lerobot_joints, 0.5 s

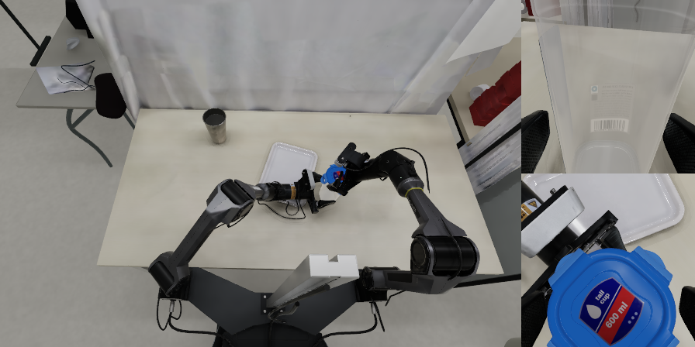R joints -1 84 -56 29 52 -68, 315 -213 173, 28 39 -88, 79 -61 -2, 99. L joints -45 146 -83 47 -56 -24, 313 -204 54, 13 -97 -18, -99 -13 1, 85. Camera -89 48 969, 46 0 -89, 1 -100 1
{"right_j1.pos": -0.8, "right_j2.pos": 84.3, "right_j3.pos": -55.7, "right_j4.pos": 29.5, "right_j5.pos": 51.5, "right_j6.pos": -68.1, "right_grip.pos": 99, "left_j1.pos": -44.9, "left_j2.pos": 145.6, "left_j3.pos": -83.2, "left_j4.pos": 47.3, "left_j5.pos": -56.1, "left_j6.pos": -24.4, "left_grip.pos": 86}

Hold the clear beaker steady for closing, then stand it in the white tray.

{"right_j1.pos": 3.1, "right_j2.pos": 85.9, "right_j3.pos": -64.9, "right_j4.pos": 16.6, "right_j5.pos": 60.5, "right_j6.pos": -72.7, "right_grip.pos": 100, "left_j1.pos": -44.9, "left_j2.pos": 145.6, "left_j3.pos": -83.2, "left_j4.pos": 47.3, "left_j5.pos": -56.1, "left_j6.pos": -24.4, "left_grip.pos": 53}
